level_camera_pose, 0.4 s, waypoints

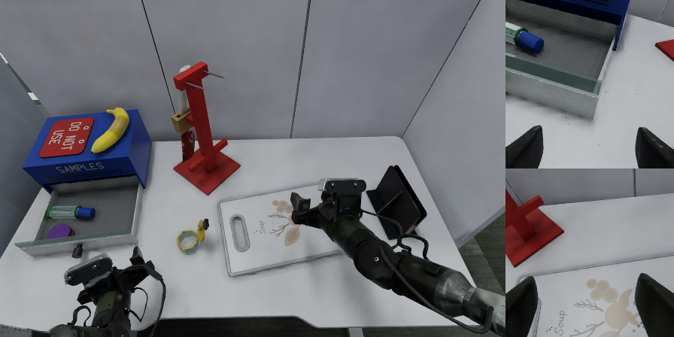R 116 507 330, -30 46 83, 95 24 21, 67. L -300 603 233, -30 47 83, 91 -11 39, 65. Camera 699, -1 78 63, 100 2 0
R529627332470546583595524521067 L425651308470547583591489539065

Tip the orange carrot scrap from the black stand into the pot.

R564622342482561577598517509048 L451660310482549585598504518066
